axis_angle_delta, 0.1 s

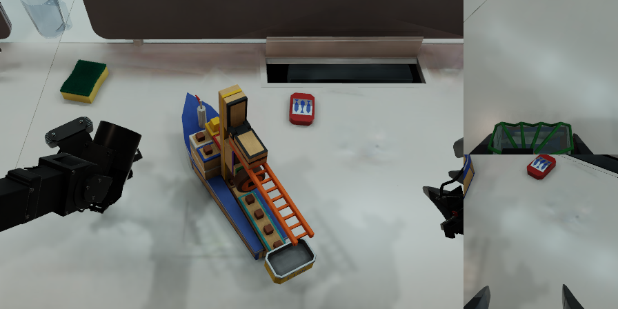R 323 -306 189, 65 40 -64, 53 -85 1, 51. L 399 256 70, 56 41 -72, 58 -81 -1, 53. Camera -3 -8 719, 57 2 -82, 3 -100 0

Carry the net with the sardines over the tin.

right position: 0.0 0.0 0.0; rotation: -0.50 -0.87 -0.03 0.1; gripper: 5.2
left position: -1.0 0.0 -0.9; rotation: 0.38 -0.34 0.86 3.0; gripper: 1.3
